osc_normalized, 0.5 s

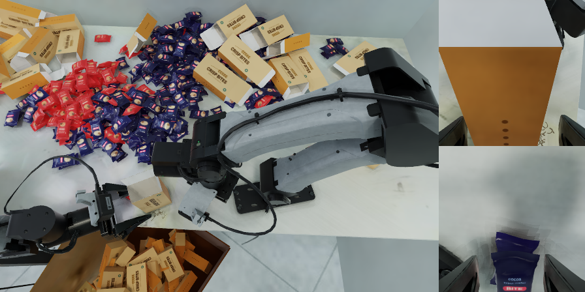R 38 -254 33, 2 -1 -100, 62 79 1, 51. L 27 -81 48, 21 -95 -21, -98 -22 0, 69. Camera -122 -235 599, 43 -8 -90, -18 -98 0

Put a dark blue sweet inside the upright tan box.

[-0.001, 0.001, -0.001, 0.000, 0.000, 0.000, -0.01, 0.005, -0.016, -0.004, 0.000, 0.000, 0.000, -0.39]
